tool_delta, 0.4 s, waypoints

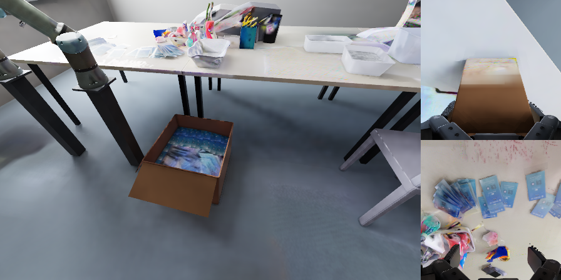R -526 24 1238, 13 88 46, -97 2 23, 88. L -1402 378 1690, 48 82 32, -55 0 84, 88. Camera 450, -2 72 69, 100 2 0

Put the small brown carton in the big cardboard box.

L500499499500500500451
